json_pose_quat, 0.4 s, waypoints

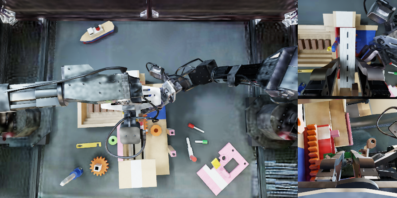R 33 10 125, -56 82 7, 14 0 99, 13. L 61 43 162, -1 -2 -100, 7 -100 2, 31. Camera 0 1 699, 12 0 -99, 1 -100 0
{"right": {"position": [0.033, 0.010, 0.125], "rotation": [0.256, 0.163, -0.661, -0.686], "gripper": 0.013}, "left": {"position": [0.061, 0.043, 0.162], "rotation": [0.009, 0.999, 0.037, -0.007], "gripper": 0.031}}

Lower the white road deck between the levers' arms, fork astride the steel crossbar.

{"right": {"position": [0.031, 0.010, 0.124], "rotation": [0.257, 0.164, -0.662, -0.685], "gripper": 0.000}, "left": {"position": [0.060, 0.047, 0.157], "rotation": [0.002, 0.999, 0.038, -0.008], "gripper": 0.000}}
